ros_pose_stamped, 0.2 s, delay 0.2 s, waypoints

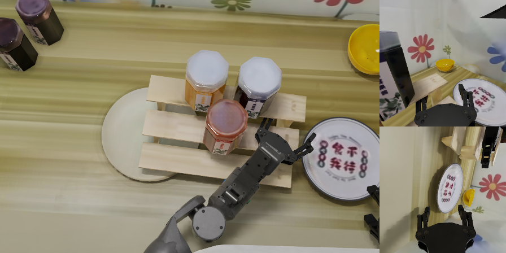R 257 -277 67, 75 24 -62, 59 18 79, 69. L 396 -122 114, 78 -63 -1, -63 -78 -2, 72. Camera 119 65 894, 32 2 -95, 5 -100 0
right_pose: {position: {x: 0.2567, y: -0.2771, z: 0.0670}, orientation: {x: 0.534, y: 0.724, z: 0.353, w: 0.257}}
right_gripper: {position: 0.0693}
left_pose: {position: {x: 0.3962, y: -0.1220, z: 0.1141}, orientation: {x: 0.668, y: -0.245, z: 0.665, w: 0.228}}
left_gripper: {position: 0.0724}

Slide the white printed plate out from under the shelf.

right_pose: {position: {x: 0.2568, y: -0.2763, z: 0.0706}, orientation: {x: 0.528, y: 0.728, z: 0.354, w: 0.257}}
right_gripper: {position: 0.0695}
left_pose: {position: {x: 0.3958, y: -0.1188, z: 0.1055}, orientation: {x: 0.676, y: -0.241, z: 0.658, w: 0.229}}
